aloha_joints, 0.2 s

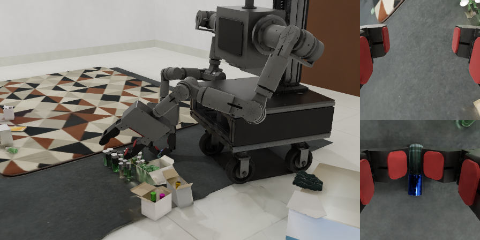R joints 100 -94 69 89 12 -83 146, 368 -242 10, 20 29 -94, 82 -57 -1, 2. L joints -117 -86 134 -84 -28 53 63, 657 53 227, 47 -57 -67, -77 10 -63, 106. Camera 941 1679 947, -32 -88 -34, -94 34 0
[-2.048, -1.494, 2.343, -1.471, -0.483, 0.929, 1.096, 1.00, 1.750, -1.642, 1.211, 1.552, 0.204, -1.453, 2.549, 0.02]

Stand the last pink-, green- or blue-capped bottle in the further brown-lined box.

[-2.046, -1.488, 2.341, -1.470, -0.490, 0.923, 1.105, 1.00, 1.752, -1.643, 1.211, 1.612, 0.202, -1.508, 2.561, 0.00]
